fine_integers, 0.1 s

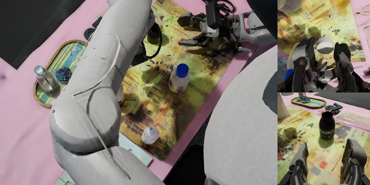R 334 -273 50, 80 58 -12, 59 -81 0, 70. L 387 -102 115, 0 -1 -100, 87 -50 0, 32. Camera 146 215 988, 18 -26 -95, -82 -57 0
33449,-27331,5020,-19847,-6447,-17555,6994,38720,-10210,11539,27126,15740,-39,3244

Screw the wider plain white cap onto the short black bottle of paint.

33543,-27265,4947,-19879,-6428,-17548,7064,38796,-10061,11424,27114,15800,3,0
